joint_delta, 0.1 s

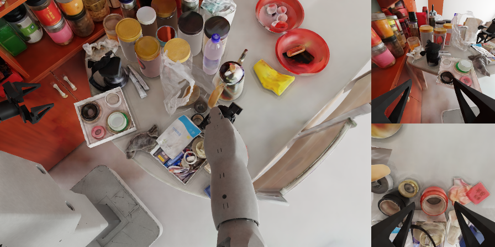R joints -62 -38 94 82 -130 -39 -53, 601 -153 38, 11 1 -99, 9 -100 0, 82. L joints -58 -4 25 -132 9 6 28, 247 332 153, 92 -12 -37, -13 -99 0, 89. Camera 319 -269 1040, 21 22 -95, 71 -70 0

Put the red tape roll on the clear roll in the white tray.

R504504501493504499505501
